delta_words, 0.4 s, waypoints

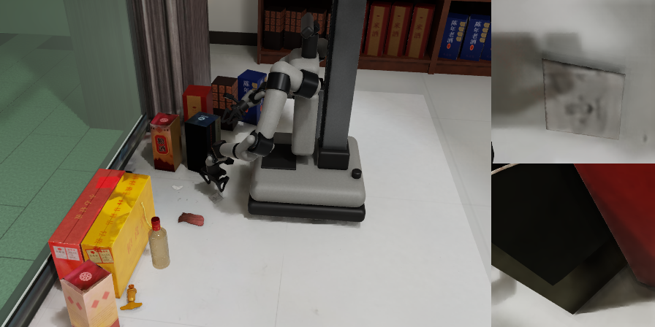R -97 1196 2120, -71 47 -52, -37 38 85, 90. L -135 1313 1741, 6 100 6, 72 0 -70, 82. Base. Camera 1379, 0 56 83, 100 0 0

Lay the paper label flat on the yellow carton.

R right 0 L right 2 down 57 near 6 tipaway 0 close 1 B500500500
